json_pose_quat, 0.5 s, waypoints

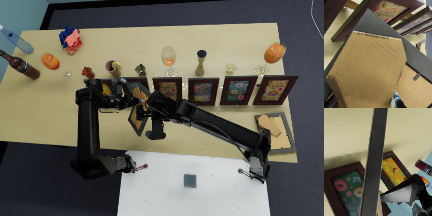R 215 188 207, 14 69 -71, -16 73 67, 86. L 274 239 199, 25 -70 -66, -9 -70 71, 52. Camera -14 11 943, 33 14 -93, 5 -99 -13
{"right": {"position": [0.215, 0.188, 0.207], "rotation": [0.093, -0.048, 0.925, 0.366], "gripper": 0.086}, "left": {"position": [0.274, 0.239, 0.199], "rotation": [0.387, 0.912, 0.007, 0.135], "gripper": 0.052}}

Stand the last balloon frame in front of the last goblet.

{"right": {"position": [0.217, 0.188, 0.208], "rotation": [0.097, -0.047, 0.925, 0.365], "gripper": 0.045}, "left": {"rotation": [0.387, 0.912, 0.007, 0.134], "gripper": 0.011}}
